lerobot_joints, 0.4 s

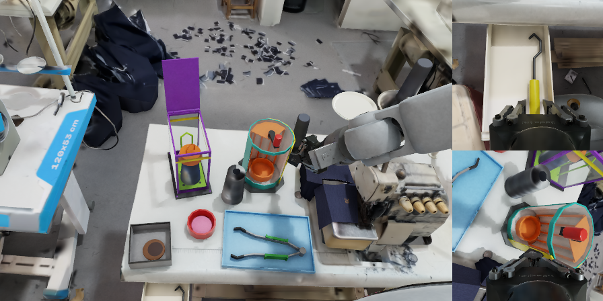R joints 41 69 -114 102 45 -27 -1, 543 -69 151, 49 23 -84, 77 34 54, 0. L joints 62 -17 54 -119 -84 -2 -40, 156 246 -57, 30 -13 -94, -9 -99 10, 30. Camera 10 200 854, 62 -10 -78, -6 -99 8
{"right_j1.pos": 41.2, "right_j2.pos": 68.9, "right_j3.pos": -114.0, "right_j4.pos": 102.2, "right_j5.pos": 45.0, "right_j6.pos": -26.6, "right_j7.pos": -1.1, "right_grip.pos": 0, "left_j1.pos": 62.4, "left_j2.pos": -17.1, "left_j3.pos": 54.0, "left_j4.pos": -119.3, "left_j5.pos": -83.6, "left_j6.pos": -2.4, "left_j7.pos": -40.1, "left_grip.pos": 29}

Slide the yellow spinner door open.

{"right_j1.pos": 41.8, "right_j2.pos": 69.4, "right_j3.pos": -114.9, "right_j4.pos": 101.8, "right_j5.pos": 45.4, "right_j6.pos": -26.2, "right_j7.pos": -0.8, "right_grip.pos": 0, "left_j1.pos": 62.4, "left_j2.pos": -17.1, "left_j3.pos": 54.0, "left_j4.pos": -119.2, "left_j5.pos": -83.6, "left_j6.pos": -2.4, "left_j7.pos": -40.1, "left_grip.pos": 30}
